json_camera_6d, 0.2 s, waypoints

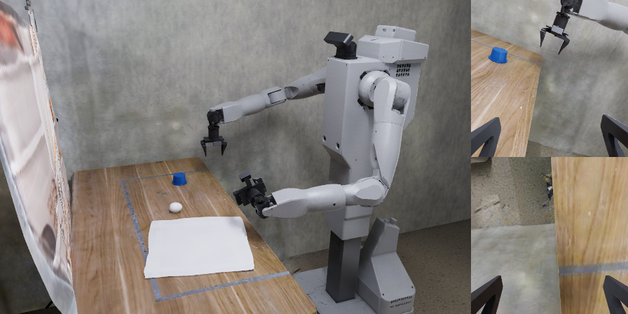R -117 -17 2324, 0 94 34, -97 8 -22, 89. L 40 125 1834, -33 -34 88, 88 -44 16, 89. Base. Head 0 50. Camera 904, 0 -94 -34
{"right": {"position": [-0.117, -0.017, 2.324], "rotation": [0.240, 0.335, -0.911, -0.971, 0.083, -0.225], "gripper": 0.089}, "left": {"position": [0.040, 0.125, 1.834], "rotation": [-0.341, -0.831, -0.441, 0.882, -0.445, 0.157], "gripper": 0.089}, "base": [0.000, 0.000, 0.000], "head": [0.000, 0.877]}

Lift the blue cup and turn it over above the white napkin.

{"right": {"position": [-0.117, -0.018, 2.324], "rotation": [0.238, 0.334, -0.912, -0.971, 0.084, -0.222], "gripper": 0.089}, "left": {"position": [0.040, 0.125, 1.834], "rotation": [-0.341, -0.831, -0.441, 0.882, -0.445, 0.156], "gripper": 0.089}, "base": [0.010, 0.002, 0.000], "head": [0.000, 0.878]}
